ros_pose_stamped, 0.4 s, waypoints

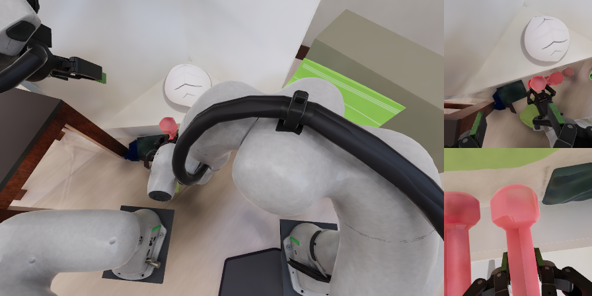R 399 259 99, 85 17 -50, -19 98 0, 37. L 345 357 490, 48 -1 -88, -2 -100 0, 87. Camera 60 8 825, 36 4 -93, 8 -100 -1
right_pose: {position: {x: 0.3985, y: 0.2592, z: 0.0990}, orientation: {x: -0.084, y: 0.861, z: 0.048, w: 0.500}}
right_gripper: {position: 0.0374}
left_pose: {position: {x: 0.3455, y: 0.3566, z: 0.4899}, orientation: {x: 0.969, y: -0.008, z: 0.249, w: 0.001}}
left_gripper: {position: 0.0874}

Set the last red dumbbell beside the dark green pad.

right_pose: {position: {x: 0.3980, y: 0.2590, z: 0.0993}, orientation: {x: -0.087, y: 0.861, z: 0.051, w: 0.498}}
right_gripper: {position: 0.0580}
